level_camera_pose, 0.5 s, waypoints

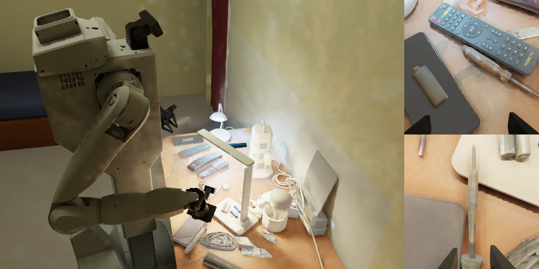R 16 1071 974, 21 88 42, 90 -1 -44, 25. L -154 1031 1565, 64 72 -26, -39 1 -92, 57. Camera 1141, 0 56 83, 100 0 0
R504768493521588542590499456025 L461758641564572474461501408057

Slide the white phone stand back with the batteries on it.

R505776497521588542590500456024 L461758641564572474461501408058
